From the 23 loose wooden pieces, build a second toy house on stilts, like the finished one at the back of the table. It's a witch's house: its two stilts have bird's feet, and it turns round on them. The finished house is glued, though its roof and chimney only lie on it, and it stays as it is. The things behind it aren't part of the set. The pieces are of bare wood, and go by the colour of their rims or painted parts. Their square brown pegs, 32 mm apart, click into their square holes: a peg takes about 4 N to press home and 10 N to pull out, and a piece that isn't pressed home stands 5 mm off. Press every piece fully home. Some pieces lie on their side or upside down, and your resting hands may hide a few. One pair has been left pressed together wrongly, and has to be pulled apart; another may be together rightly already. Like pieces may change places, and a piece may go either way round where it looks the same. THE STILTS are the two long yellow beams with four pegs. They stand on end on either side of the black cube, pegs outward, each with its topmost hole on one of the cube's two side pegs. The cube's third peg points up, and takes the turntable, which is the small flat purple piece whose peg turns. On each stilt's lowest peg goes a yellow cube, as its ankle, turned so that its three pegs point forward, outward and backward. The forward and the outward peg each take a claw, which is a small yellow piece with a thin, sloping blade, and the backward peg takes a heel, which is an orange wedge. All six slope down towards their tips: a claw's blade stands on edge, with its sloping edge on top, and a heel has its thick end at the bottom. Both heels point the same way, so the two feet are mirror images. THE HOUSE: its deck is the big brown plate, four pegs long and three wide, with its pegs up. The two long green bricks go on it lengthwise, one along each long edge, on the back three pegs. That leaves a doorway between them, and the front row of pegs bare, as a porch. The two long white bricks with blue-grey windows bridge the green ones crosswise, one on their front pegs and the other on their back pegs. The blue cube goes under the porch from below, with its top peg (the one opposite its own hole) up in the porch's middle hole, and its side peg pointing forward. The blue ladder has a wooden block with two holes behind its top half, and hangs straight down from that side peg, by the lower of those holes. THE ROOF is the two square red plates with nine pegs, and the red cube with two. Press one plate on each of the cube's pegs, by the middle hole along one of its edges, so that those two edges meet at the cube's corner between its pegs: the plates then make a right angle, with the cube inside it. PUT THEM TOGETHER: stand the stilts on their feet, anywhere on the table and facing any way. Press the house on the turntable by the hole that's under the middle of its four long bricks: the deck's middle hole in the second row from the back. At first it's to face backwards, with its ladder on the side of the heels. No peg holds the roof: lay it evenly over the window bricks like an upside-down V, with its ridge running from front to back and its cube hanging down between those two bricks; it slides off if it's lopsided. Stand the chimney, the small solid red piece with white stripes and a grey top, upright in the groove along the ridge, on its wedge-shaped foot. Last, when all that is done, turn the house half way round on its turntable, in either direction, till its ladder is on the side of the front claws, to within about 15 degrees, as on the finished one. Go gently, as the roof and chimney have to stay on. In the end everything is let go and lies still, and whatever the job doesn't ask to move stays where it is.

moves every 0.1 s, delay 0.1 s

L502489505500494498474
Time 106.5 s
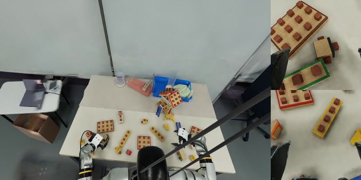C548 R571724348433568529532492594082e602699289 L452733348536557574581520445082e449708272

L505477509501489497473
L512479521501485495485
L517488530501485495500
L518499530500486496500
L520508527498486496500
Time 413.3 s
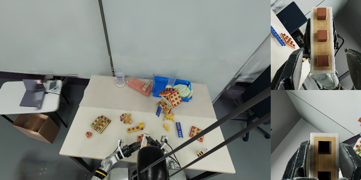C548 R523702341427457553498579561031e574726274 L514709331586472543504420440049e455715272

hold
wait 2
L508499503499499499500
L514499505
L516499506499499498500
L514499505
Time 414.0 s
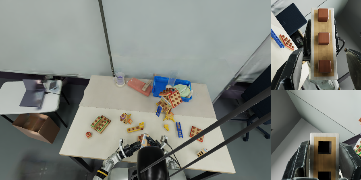C548 R523702341427457553498579561031e574726274 L517709332585470544503420440049e457717273

L511499505
L509498504
L508498504
L506498502
L506499502
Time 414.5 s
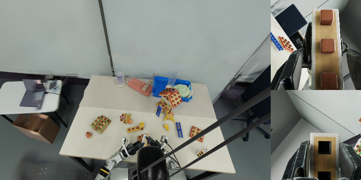C548 R523702341427457553498579561031e574726274 L521708334585470544503420441049e459720275

L507498503
L507498503
L505499501
L503500500
L502500500500500501460
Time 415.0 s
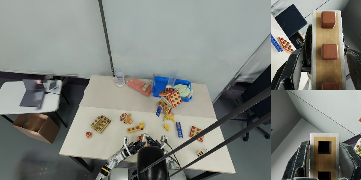C548 R523702341427457553498579561031e574726274 L523707335585470544503419441049e460721277

L502500500500500501460
L501499500500501500465
L501500500500501500469
L501500500500501500469
L501501500500500500469
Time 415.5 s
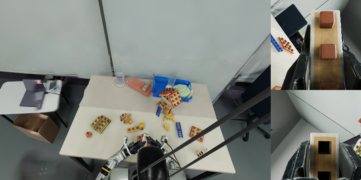C548 R523702342427457553498579561031e574726274 L523707335585470544503420440032e460721277

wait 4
R500500500500500500519
R500500500500500500519 L500500500
R506504495500500500516
R514508492 L498498501
R518510490 L498498501
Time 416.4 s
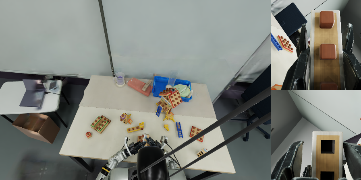C548 R524702340426457552496579561049e575726274 L524708335585471544503419441032e460721277

R519509491 L498498501
R517508493 L488496503
R515508495 L477494504501499501490
R510505498 L473488506503494506490
R507504501 L474483508506489510490
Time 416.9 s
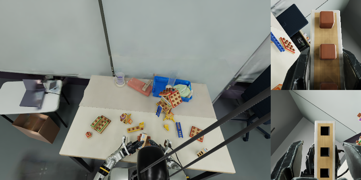C548 R529705335426456551496579561049e578723268 L519707336585473545506420440032e457718276

R505503502 L476477509509485512490
R504503502 L476477510509483512490
R504503502 L474483513509481511490
R504503502 L472489515508481511490
R503502502 L471497518507479511490
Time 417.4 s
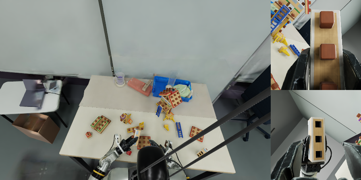C548 R530705335427456552496579561049e578723268 L509700340577481561533430437032e453713272

R502502501 L470502519506479511490
L470506519505478509490
L470509520503477508490
L470512520502476507490
L470514520500476507490
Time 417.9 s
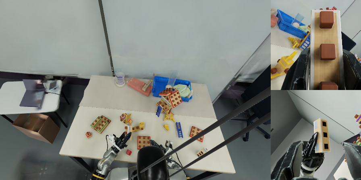C548 R531706336427457553497579561049e578723267 L497701348556485582560439448032e455714268

L471517519498477506490
L471517519496477505490
L471517519495477504490
L471517519493477503490
L472517519491478502490
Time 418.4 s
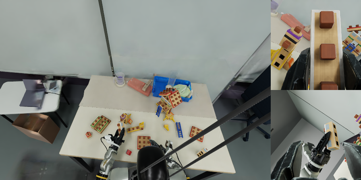C548 R531706336427457553497579561049e578723267 L484707356525491597577442475032e461719268

L472517518490479502490
L472518517489480502490
L472519517487480501490
L473519517485481501490
L473519516484482501490
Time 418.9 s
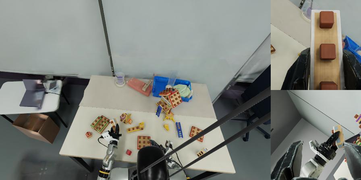C548 R531706336427457553497579561049e578723267 L472713364493506600581442509032e464723276

L473520515483483501490
L472519515482483501490
L473518515481484501490
L473517514480485501490
L473518512480485501490
